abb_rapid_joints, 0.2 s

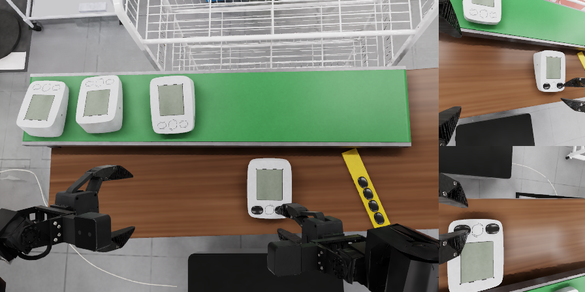R joints -45 -54 83 -139 -29 60 8, 300 -47 85, 24 46 -86, 97 -4 24, 35. L joints -43 92 -67 -133 21 21 -41, 346 236 174, 20 -47 -86, -97 3 -24, 97. Camera 309 -12 905, 19 11 -98, -2 -99 -12
T_ROB_R: MoveAbsJ [-45.1,-54.2,83.3,-139.3,-29.5,59.7,8.4], vmax, fine, tool0;
T_ROB_R: g_MoveTo 35.3;
T_ROB_L: MoveAbsJ [-42.7,91.6,-66.9,-133.0,21.1,20.8,-40.7], vmax, fine, tool0;
T_ROB_L: g_MoveTo 97.5;

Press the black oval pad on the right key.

T_ROB_R: MoveAbsJ [-44.8,-54.2,84.0,-138.0,-28.6,58.5,8.6], vmax, fine, tool0;
T_ROB_R: g_MoveTo 35.8;
T_ROB_L: g_MoveTo 97.8;
